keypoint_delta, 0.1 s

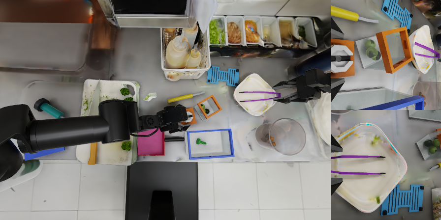R 452 625 153, -51 86 0, 3 2 100, 39. L 87 660 62, 74 65 17, 22 0 -97, 62. Camera 707, 1 99 14, 100 -1 0

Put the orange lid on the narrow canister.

R500500500500500496500500505 L504502501501500495499500504
